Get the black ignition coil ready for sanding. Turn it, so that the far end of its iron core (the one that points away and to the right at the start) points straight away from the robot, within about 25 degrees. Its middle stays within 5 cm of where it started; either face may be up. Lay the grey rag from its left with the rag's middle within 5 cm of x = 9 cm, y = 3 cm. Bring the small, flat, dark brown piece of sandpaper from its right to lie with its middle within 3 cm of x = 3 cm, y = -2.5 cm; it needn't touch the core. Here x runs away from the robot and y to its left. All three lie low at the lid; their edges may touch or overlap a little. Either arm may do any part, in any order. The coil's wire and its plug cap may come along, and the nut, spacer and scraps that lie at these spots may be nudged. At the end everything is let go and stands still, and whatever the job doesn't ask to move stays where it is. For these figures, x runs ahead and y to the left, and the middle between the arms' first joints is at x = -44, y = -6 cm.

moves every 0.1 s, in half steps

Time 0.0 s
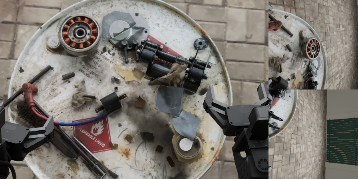C575 R554696310495527596600502505107e554692173 L441697294522558578597498474107e413691182

L510514505488508508494
L520526510477514514494
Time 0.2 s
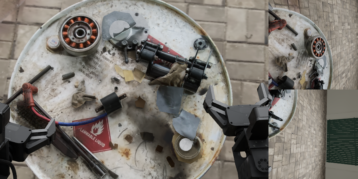C575 R554696310495527596600502505107e554692173 L443700293523564573595499470105e411692187

L525516526478516516488
L509526527471514522491e374458662
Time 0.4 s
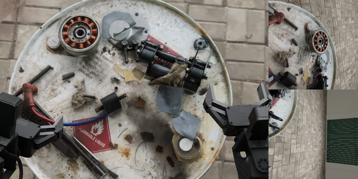C575 R554696310495527596600502505107e554692173 L447702294525568569594501466099e405691196

L510530526464518524488e390446680
L509530527459522528491e390426693
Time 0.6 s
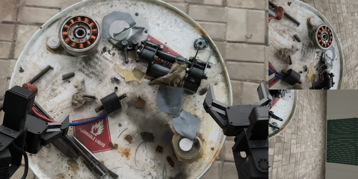C575 R554696310495527596600502505107e554692173 L449704295525572565593501463094e400690203

L503532530455522531488e397406697
L496534533454522534491e416394691
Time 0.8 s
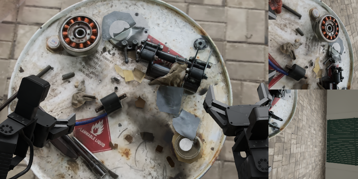C575 R554696310495527596600502505107e554692173 L453707295526579555590501455088e393685216

L491536537457520535488e448394672
L494532540466516532491e486410641
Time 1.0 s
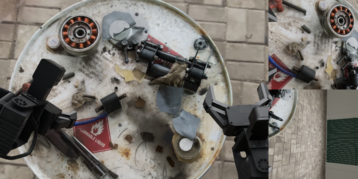C575 R554696310495527596600502505107e554692173 L453713298519592535585503447080e388673236

L508524533474516525488
L519522526477518520491
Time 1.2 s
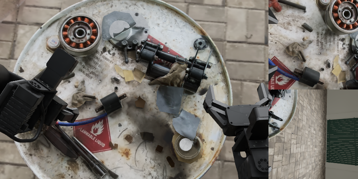C575 R554696310495527596600502505107e554692173 L454716300513596524581504441073e390668246

L512510519489510510494
L512506517488508508491e515454552
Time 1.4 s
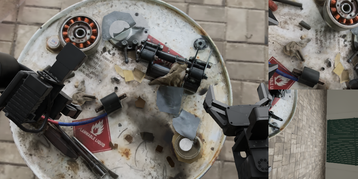C575 R554696310495527596600502505107e554692173 L456717301511598519579503438070e393664252

L514514512483510512492e521446558
L507510521488510514494
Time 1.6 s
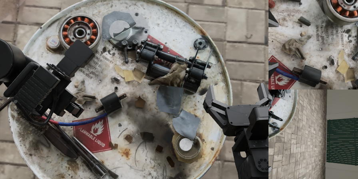C575 R554696310495527596600502505107e554692173 L457719302507599512576502435065e395660257

L508504512494506506500
L509504508493504504492
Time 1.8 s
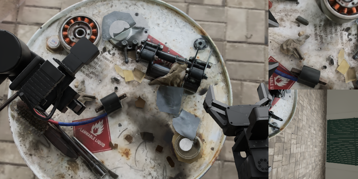C575 R554696310495527596600502505107e554692173 L458719303506599510575503434064e397658260

L508508506491506505492e516466531
L509508508491506505494e517460532
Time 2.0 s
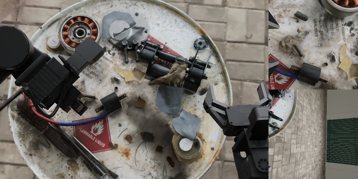C575 R554696310495527596600502505107e554692173 L459721303505600505573500432058e400655263

L502502514494506508500
L506504511494504506500
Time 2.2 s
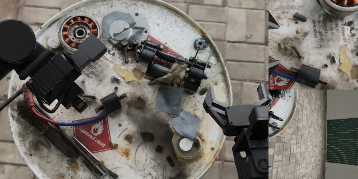C575 R554696310495527596600502505107e554692173 L459722304502600503572500431058e402653266

L508506506493504504500
L504504505495504504500e512472517
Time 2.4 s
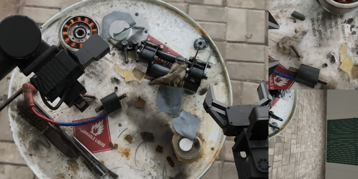C575 R554696310495527596600502505107e554692173 L460723304501600499571499430058e405652267

L503500503e500474513
L496494508
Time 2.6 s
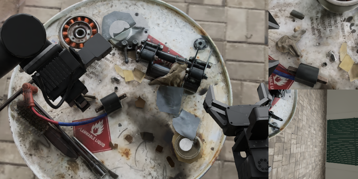C575 R554696310495527596600502505107e554692173 L460722304500600499571499429058e405649268

hold
hold
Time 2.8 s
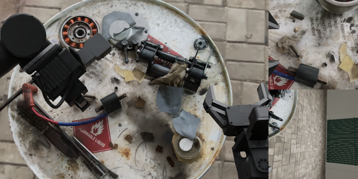C575 R554696310495527596600502505107e554692173 L460722305500600499571499429058e405649269

hold
L501522502
L501544504
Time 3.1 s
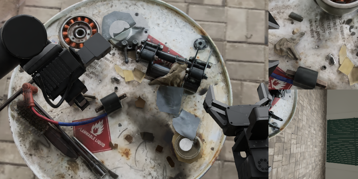C575 R554696310495527596600502505107e554692173 L460725306500600501571501429058e406651268

L505552496
L506550494e504504499
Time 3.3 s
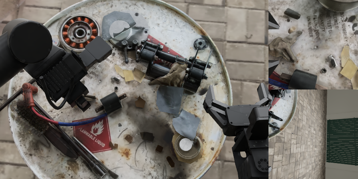C575 R554696310495527596600502505107e554692173 L460730306500600500571500429058e407653268

L504538492e497490503
L494524500
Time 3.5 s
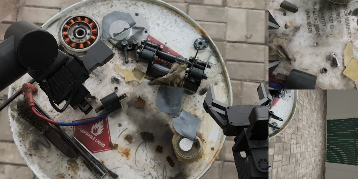C575 R554696310495527596600502505107e554692173 L461733305501600499571499429058e407652268

L496510501503502501475
L499504498500502500475
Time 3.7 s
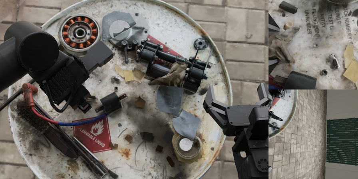C575 R554696310495527596600502505107e554692173 L460734305500600500570500429046e407652268

L499502498500500500483
L499502498500500500492
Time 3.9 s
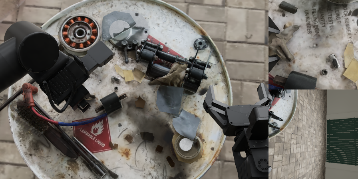C575 R554696310495527596600502505107e554692173 L460734306500600501570500429041e407652268

L499502498498500501492
L499502498498500501492
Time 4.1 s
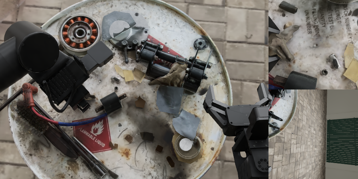C575 R554696310495527596600502505107e554692173 L460734305500600500570500429040e407652268

L502488499
L503474501
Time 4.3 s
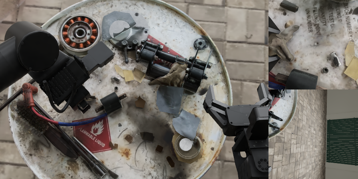C575 R554696310495527596600502505107e554692173 L461733305500600499570499429040e407651268

L505464515e500456519
L508460525e505446523
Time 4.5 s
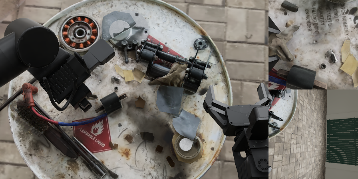C575 R554696310495527596600502505107e554692173 L462730305501600498570498429040e407648270

L500470525
L502486514
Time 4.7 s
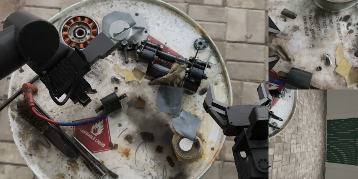C575 R554696310495527596600502505107e554692173 L462727307500600500570500429040e407645271

hold
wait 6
L516500524500510500490
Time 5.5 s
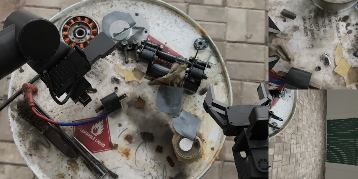C575 R554696310495527596600502505107e554692173 L462727308500600500570500429040e408645271

L533500550500520500490
L538494547501518497490
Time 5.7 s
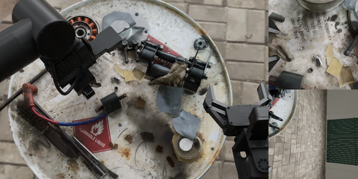C575 R554696310495527596600502505107e554692173 L464728313500600499565499424040e414643273

L537494545502520499504e555452522
L531500551501522502500e562446522
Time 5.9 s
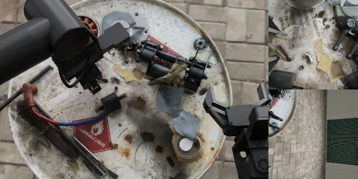C575 R554696310495527596600502505107e554692173 L469729316502600498560497420040e419640275

L524494555506522504490
L520496542505516503490
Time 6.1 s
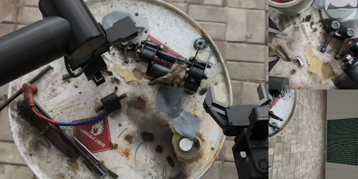C575 R554696310495527596600502505107e554692173 L472728323501600500552499415040e427635277

L515508529501508502504
L511514522
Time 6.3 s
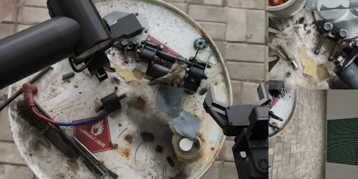C575 R554696310495527596600502505107e554692173 L473728325501600499550499414039e430634277

L507514517501502502490
L508512512
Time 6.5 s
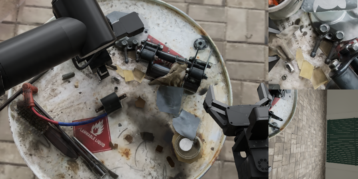C575 R554696310495527596600502505107e554692173 L474730327500600500550500413039e434635277

L507512508500500500504
L504512507
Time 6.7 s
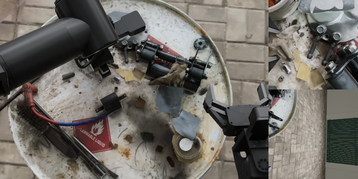C575 R554696310495527596600502505107e554692173 L475731328500600500550500413039e435635277

L501510504
L503510501
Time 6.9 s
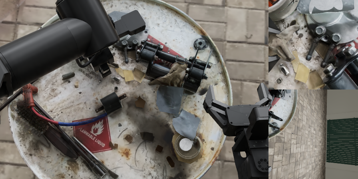C575 R554696310495527596600502505107e554692173 L475731329500600500550500413039e437636277

L502514499
L499514498
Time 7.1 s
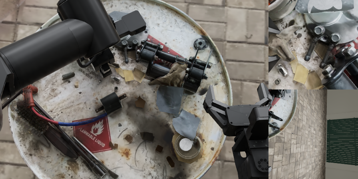C575 R554696310495527596600502505107e554692173 L476732329500600500550500413039e437636277

L499510496500502500514
L499506498500502500512
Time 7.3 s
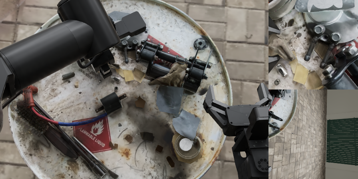C575 R554696310495527596600502505107e554692173 L476733329500600500550500413042e437636277

L499504498500500500509
L499504496
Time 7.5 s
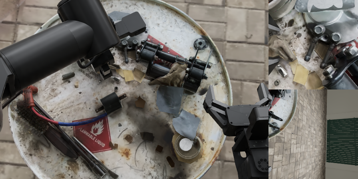C575 R554696310495527596600502505107e554692173 L475733329500600500549500413049e437636277

L499502496
hold
